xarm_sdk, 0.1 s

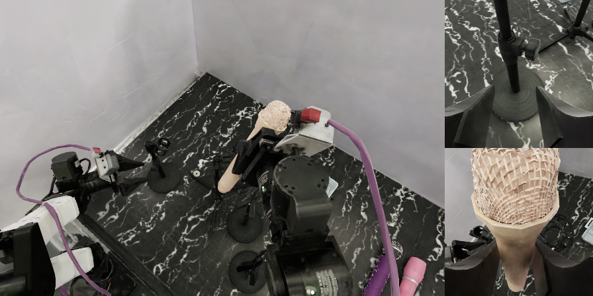R 376 100 426, 70 67 -26, 55 -73 -41, 33. L 266 386 115, 88 -45 -14, -46 -88 -6, 48. Camera 149 -3 853, 39 29 -87, 61 -79 0
right.set_servo_cartesian([375.9, 99.9, 426.4, -121.9, -60.9, -17.5])
right.set_gripper_position(311)
left.set_servo_cartesian([266.5, 385.9, 115.2, -155.0, -81.3, -52.5])
left.set_gripper_position(445)

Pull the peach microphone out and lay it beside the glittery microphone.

right.set_servo_cartesian([384.6, 66.2, 406.4, -130.7, -54.6, -10.8])
right.set_gripper_position(0)
left.set_servo_cartesian([255.9, 385.0, 123.2, -168.6, -82.0, -38.7])
left.set_gripper_position(448)
